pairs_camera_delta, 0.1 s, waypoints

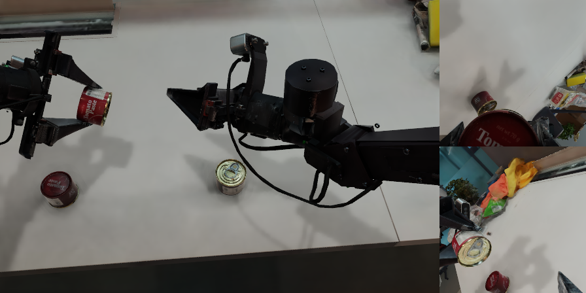R -44 -76 565, -89 -29 35, 40 -14 90, 87. L -195 -63 573, 59 8 80, 28 -95 -11, 52. Camera 609, 0 -56 -83

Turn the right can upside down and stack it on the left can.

R: position x=+40 y=+51 z=+18 rotation rx=+1.5 ry=+16.6 rz=-12.9 grip=+1 | L: position x=-15 y=+41 z=-1 rotation rx=+5.2 ry=-11.8 rz=+15.6 grip=-12
